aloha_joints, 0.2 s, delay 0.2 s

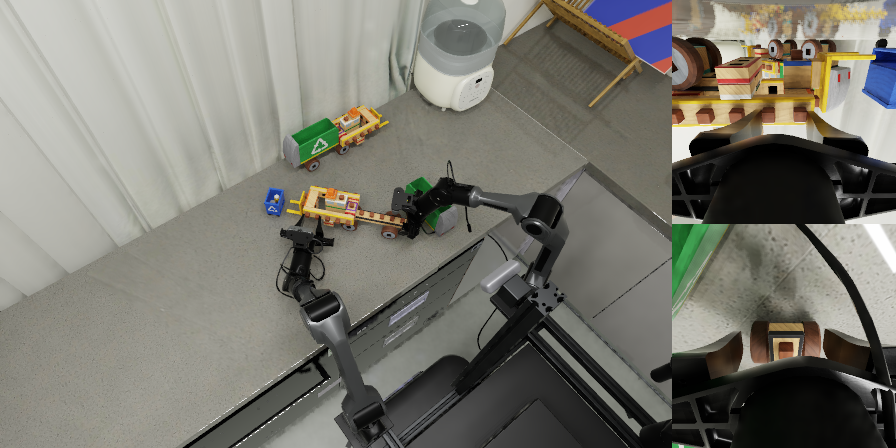R joints 21 99 -71 6 44 -22, 371 -136 64, 28 25 -93, -67 75 0, 76. L joints -7 130 -73 46 -59 -26, 536 101 75, 67 -75 0, 75 67 -1, 44. Camera -135 486 1302, 43 -30 -85, -58 -81 0
[-0.129, 2.269, -1.272, 0.804, -1.032, -0.462, 0.52, 0.374, 1.735, -1.236, 0.104, 0.770, -0.387, 0.89]

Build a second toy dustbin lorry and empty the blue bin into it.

[-0.129, 2.269, -1.272, 0.804, -1.032, -0.462, 0.00, 0.351, 1.585, -1.316, 0.033, 0.941, -0.225, 0.91]
